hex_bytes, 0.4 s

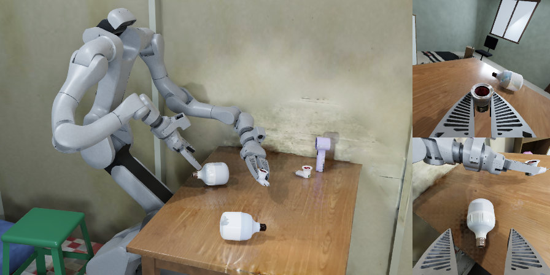R -44 754 1808, 60 75 27, 21 18 -96, 119. L 215 775 1681, 15 34 -93, -92 -31 -26, 35. Camera 885, 0 34 94, 100 0 0

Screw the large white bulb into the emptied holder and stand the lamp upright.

8057F97FD7FE8017FC0037EC81578C7B383866CFFF
